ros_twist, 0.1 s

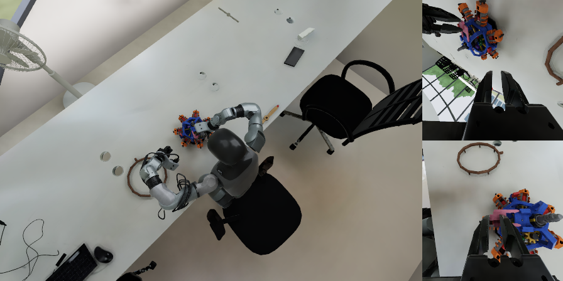R 250 -1 141, 24 68 -69, 94 -35 -2, 17. L 287 168 201, 35 -54 -76, 5 83 -56, 15. Camera -76 196 1235, 23 -20 -95, -68 -74 -1

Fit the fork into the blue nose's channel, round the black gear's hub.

right_twist: {linear: {x: 0.010, y: -0.006, z: 0.001}, angular: {x: 0.01, y: 0.04, z: 0.01}}
right_gripper: {position: 0.000}
left_twist: {linear: {x: 0.000, y: 0.000, z: 0.000}, angular: {x: 0.00, y: 0.00, z: 0.00}}
left_gripper: {position: 0.015}
